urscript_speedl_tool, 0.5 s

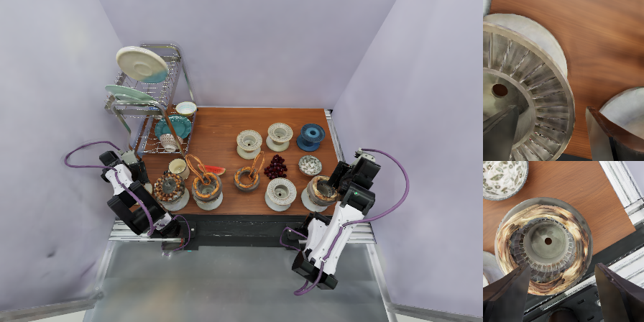R 393 713 317, 35 71 61, 86 0 -50, 57. L -467 869 386, -11 91 40, 95 -2 32, 57. Camera 961, 1 86 50, 100 -1 0

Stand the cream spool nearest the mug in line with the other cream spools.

speedl(in_tool([0.000, 0.000, 0.000, 0.00, 0.00, 0.00]), a=5) # right
rq_move(85) # right
speedl(in_tool([0.000, 0.001, 0.004, -0.03, 0.01, 0.01]), a=5) # left
rq_move(82) # left
